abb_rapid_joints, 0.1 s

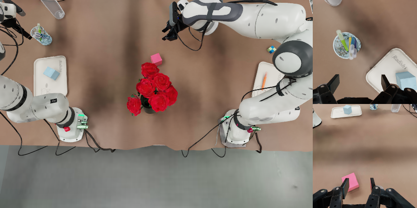R joints -1 15 41 -120 45 149 -89, 469 -55 231, -1 64 -77, 100 1 0, 49. L joints 13 4 15 -127 -3 133 67, 485 788 201, 5 1 -100, -60 -80 -4, 89. Camera -158 -11 1122, 23 0 -97, 1 -100 0
T_ROB_R: MoveAbsJ [-1.2,14.9,41.2,-120.3,44.7,149.1,-88.9], vmax, fine, tool0;
T_ROB_R: g_MoveTo 49.4;
T_ROB_L: MoveAbsJ [12.7,3.7,15.2,-126.6,-3.1,133.0,67.3], vmax, fine, tool0;
T_ROB_L: g_MoveTo 88.8;

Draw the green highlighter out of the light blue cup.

T_ROB_R: g_MoveTo 49.8;
T_ROB_L: MoveAbsJ [13.1,12.7,15.1,-115.6,-4.6,128.6,69.6], vmax, fine, tool0;
